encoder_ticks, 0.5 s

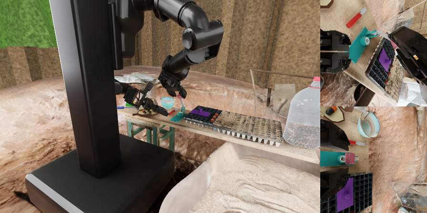R joints 37 -52 26 -133 -47 8 -49, 267 -222 157, 74 -2 -68, -2 -100 0, 44. L joints -5 19 -80 -85 17 3 25, 198 -167 54, 55 -67 -50, -78 -63 -2, 3. Camera -701 -649 447, 82 48 -32, 51 -86 0
2471,1455,2348,536,1511,2139,1485,44,1989,2269,1139,1086,2237,2077,2333,3

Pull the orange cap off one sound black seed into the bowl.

2471,1455,2348,536,1511,2139,1485,44,1866,2382,1103,848,2256,2397,2241,24
